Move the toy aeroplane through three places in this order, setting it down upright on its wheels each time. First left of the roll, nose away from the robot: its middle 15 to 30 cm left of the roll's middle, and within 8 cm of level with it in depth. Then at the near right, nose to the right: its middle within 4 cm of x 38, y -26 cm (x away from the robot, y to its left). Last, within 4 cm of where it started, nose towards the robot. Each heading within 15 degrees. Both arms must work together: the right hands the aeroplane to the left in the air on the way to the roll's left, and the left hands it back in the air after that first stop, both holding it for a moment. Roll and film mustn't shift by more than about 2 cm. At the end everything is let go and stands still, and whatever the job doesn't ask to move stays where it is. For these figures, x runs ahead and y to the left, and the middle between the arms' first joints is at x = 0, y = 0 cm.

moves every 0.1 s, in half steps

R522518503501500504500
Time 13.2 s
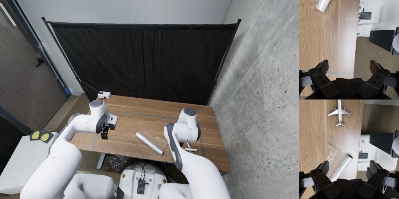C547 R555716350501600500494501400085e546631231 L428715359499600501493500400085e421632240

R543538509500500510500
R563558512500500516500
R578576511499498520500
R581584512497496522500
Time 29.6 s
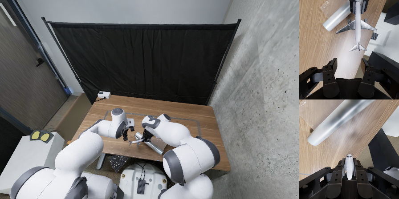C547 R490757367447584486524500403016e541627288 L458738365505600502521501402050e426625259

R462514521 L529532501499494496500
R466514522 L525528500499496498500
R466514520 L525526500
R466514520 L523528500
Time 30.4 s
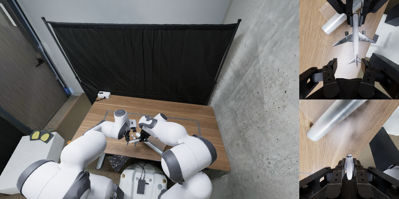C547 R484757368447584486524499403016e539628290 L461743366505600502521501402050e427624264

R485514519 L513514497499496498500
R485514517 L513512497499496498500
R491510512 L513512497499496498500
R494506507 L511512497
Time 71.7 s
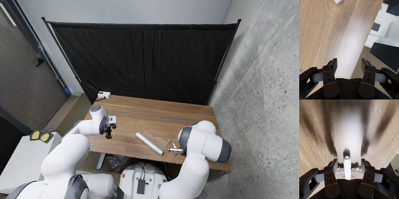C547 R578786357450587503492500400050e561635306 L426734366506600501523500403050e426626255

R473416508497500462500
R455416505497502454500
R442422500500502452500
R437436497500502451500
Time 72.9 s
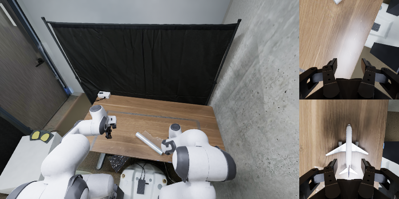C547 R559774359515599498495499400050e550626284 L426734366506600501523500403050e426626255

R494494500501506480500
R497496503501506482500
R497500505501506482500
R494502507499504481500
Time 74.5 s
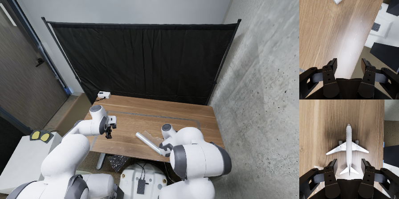C547 R557775359528596497492500400050e548626287 L426734366506600501523500403050e426626255

R502496499
R502496499
R502496499
R502496499
R502496499
R502496499
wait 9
R499500496
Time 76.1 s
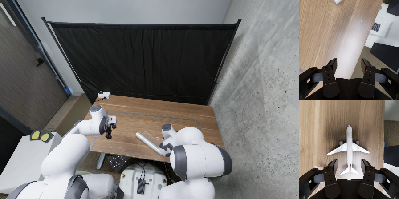C547 R557774360528596498492500400050e548626287 L426734366506600501523500403050e426626255

R499500496
R500502494
R499502496
hold
hold
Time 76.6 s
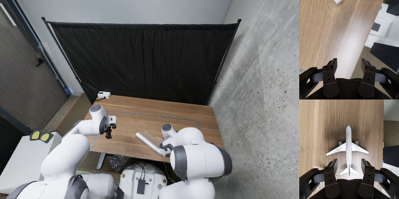C547 R557774359528596498492500400050e549626286 L426734366506600501523500403050e426626255

hold
hold
R502518500
R505534503
R507546504
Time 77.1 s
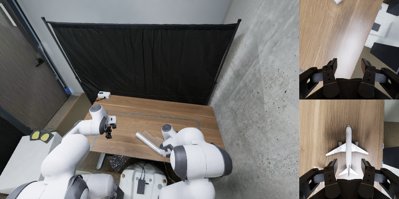C547 R557775359528596498493500400050e549626286 L426734366506600501523500403050e426626255

R505556505500502502500
R502552507
R500552508497502503487
R501548511500504502487
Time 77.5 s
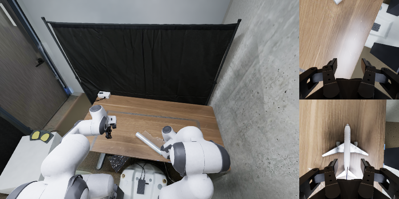C547 R558779358528596498495500400043e549627290 L426734366506600501523500403050e426626255

R502544515500504502489
R504544516
R504544517
R503544519
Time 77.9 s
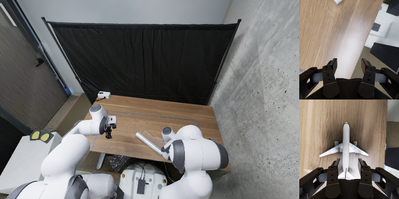C547 R558782357528596498495500400037e549628293 L426734366506600501523500403050e426626255

R503542519
R501536519
R501532519
R501528521
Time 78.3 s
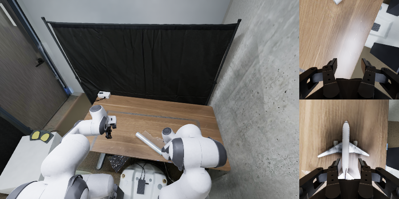C547 R558783357528596498495499400037e549629295 L426734366506600501523500403050e426626255

R501524521
R501524519
R501524519
R502524515
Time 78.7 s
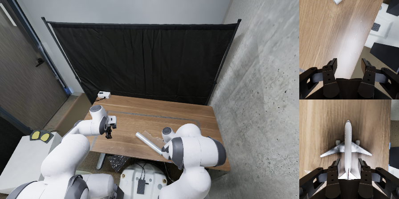C547 R558784359528596499494500400037e549629296 L426734366506600501523500403050e426626255

R502522509
R503518503
R502510499
hold
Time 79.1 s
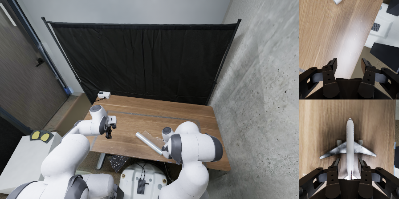C547 R558787360527596497493499400037e548631301 L426734366506600501523500403050e426626255

R499494498
R499490498
R499490498
R499490498
R499490498
R499490498
R499490498
R497492495
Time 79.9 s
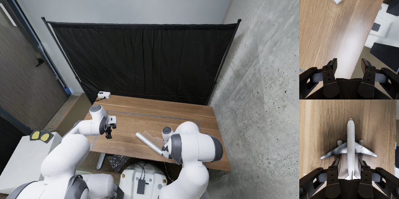C547 R558787360527596498493500400037e549631301 L426734366506600501523500403050e426626254

R498494493
R498498491
R500500490
R502500492
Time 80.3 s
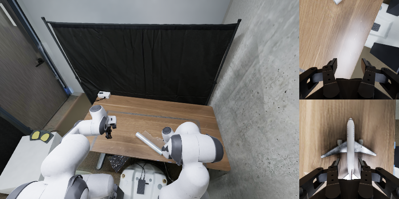C547 R558786360527596498493500400037e549631300 L426734366506600501523500403050e426626254

R501500494
hold
hold
hold
hold
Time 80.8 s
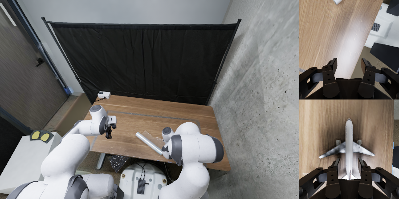C547 R558786359527596498493500400037e549631300 L426734366506600501523500403050e426626254

R501502502500500500463
R501502502500500500463
R501502502500500500466
R500502502500500500482
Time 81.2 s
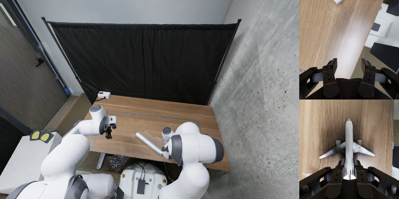C547 R558786359527596498493500400016e549631299 L426734366506600501523500403050e426626254

R500502502500500500485
R500502502500500500485
R505478503500500500485
R509452504
R521436505500518500490
R529424507500532500490
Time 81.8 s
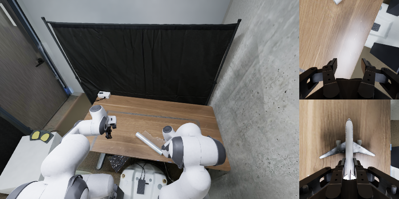C547 R560782360528596496488500401016e549629296 L426734366506600501523500403050e426626254

R536430505500544502490
R538442505500548502490
R537458509499552504490
R538470512500554502490
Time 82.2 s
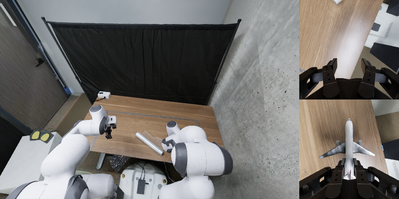C547 R566774360528596491468500405016e550627288 L426734366506600501523500403050e426626254

R538480514500556502490
R540486514500558502490
R539490516500558502490
R541494517500560502490
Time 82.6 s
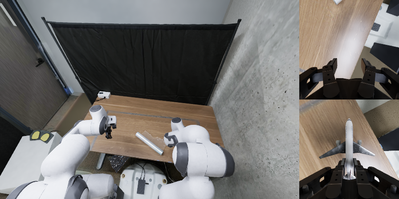C547 R573769361524596483441500420016e551627288 L426734366506600501523500403050e426626254

R541500518498560501490
R540506520498560501490
R540514522497558503490
R541520525497558503490
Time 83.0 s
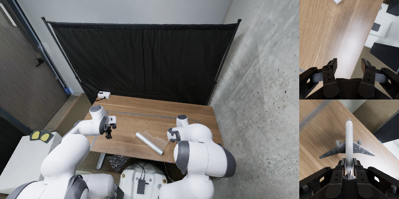C547 R579767361518596477420501439016e553627289 L426734366506600501523500403050e426626254

R544526523497560503490
R544528523496560501490
R546532524496560501490
R545534526496560501490
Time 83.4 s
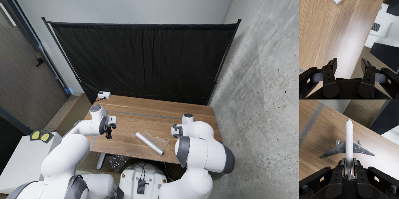C547 R586769362511596473407500464016e555629294 L426734366506600501523500403050e426626254

R547540528498560501490
R548546529498558501490
R549556527498554501490
R545562526496548501490
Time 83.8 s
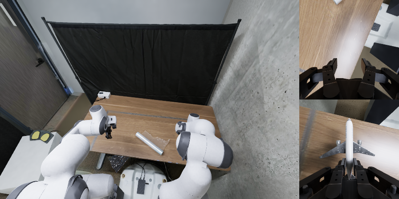C547 R593773363503596471400500491016e557632300 L426734366506600501523500403050e426626254

R537558524496538501490
R527558523498524501490
R519554523498514501490
R513548524500510500490
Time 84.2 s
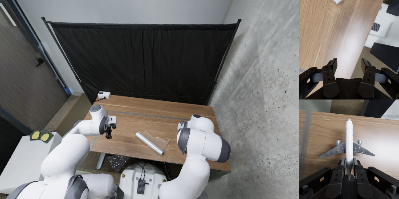C547 R596778363500595468400500501016e560635306 L426734366506600501523500403050e426626254

R511544523502508500490
R511540523502506500490
R511540521502506500490
R509540521
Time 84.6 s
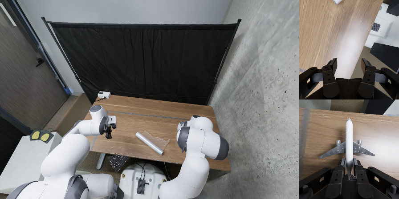C547 R597781364499595468400500502016e560637309 L426734366506600501523500403050e426626254

R509540523
R507536520
R507530520
R505526520
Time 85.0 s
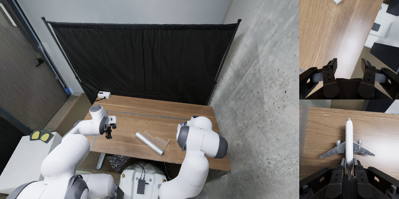C547 R597784364499595467400500503016e561638311 L426734366506600501523500403050e426626254

R505522522
R505520522
R506518518
R505516512
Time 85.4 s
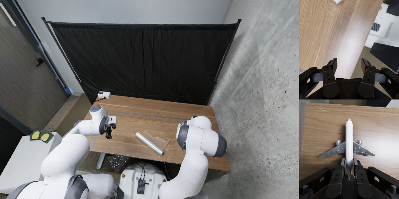C547 R598786366498595469400500505016e561640313 L426734366506600501523500403050e426626254

R503510505
hold
hold
R499498498
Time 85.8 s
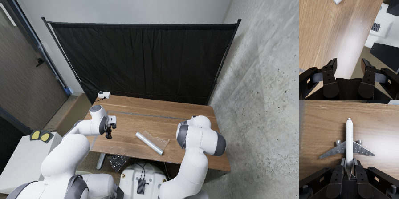C547 R598787367498595469400500505016e561641314 L426734366506600501523500403050e426626254

R497498497
R497498497
R497498497
R497498497
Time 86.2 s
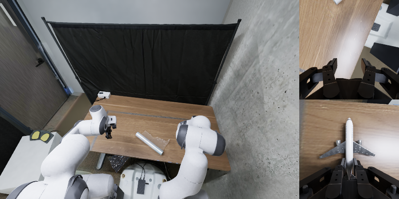C547 R598787367499595469400500505016e561641315 L426734366506600501523500403050e426626254

R499498498
R499498496
R499498496
R499498496
R499498498
R497498497
R499498498
R499498498
R499498498
R499498498
R499498498
R499496498502500500535
R499496498502500500535
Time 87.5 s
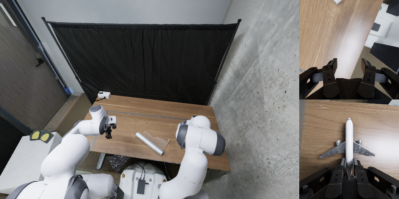C547 R598787367498595469400500505022e561641314 L426734366506600501523500403050e426626254

R499496498502500500535
R498494500502500500523
R500472506502500500510
R501450513
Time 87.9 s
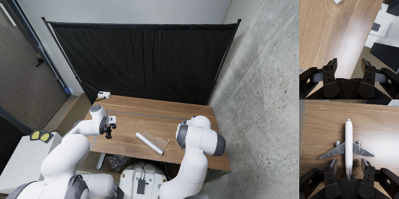C547 R598786367498595469400500505050e561640313 L426734366506600501523500403050e426626254

R501418513
R500392506
R502378500
R503374495
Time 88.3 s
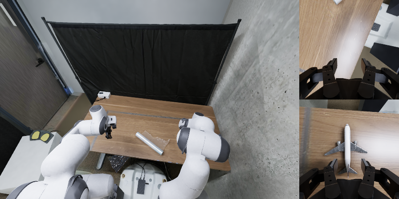C547 R597773368496596471400498506050e559635306 L426734366506600501523500403050e426626254

R507390489495498497500
R508408485495496495500
R509442488493496494500
R511472490494498492500
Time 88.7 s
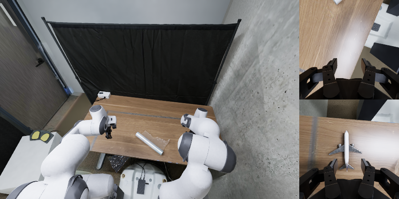C547 R597760368495596472400497505050e558630297 L426734366506600501523500403050e426626254

R511492490494498492500
R513500491494498492500
R513502491494498492500
R514500493494498492500
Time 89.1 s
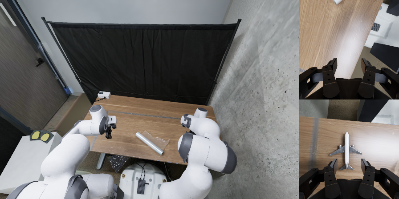C547 R597759367496596471400497504050e558630296 L426734366506600501523500403050e426626254

R511498497495500495500
R506498500495502495500
hold
R501500502
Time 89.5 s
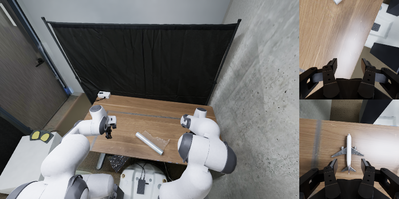C547 R598759366499595470400500504050e558630296 L426734366506600501523500403050e426626254

R503500505
R503500505
R505500505
R503500505
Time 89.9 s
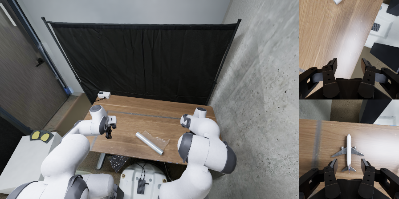C547 R598758366499595469400500504050e558630296 L426734366506600501523500403050e426626254

R503502503
R501504502
R501506502
R502506500
R502504500
